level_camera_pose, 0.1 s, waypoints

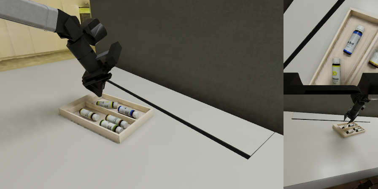R -154 275 618, 43 87 23, -8 30 -95, 37. Camera 349, -1 43 90, 100 1 0
R462569404543587523492530405037

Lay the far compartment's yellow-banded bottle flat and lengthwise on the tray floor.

R464576404544587523490530405038
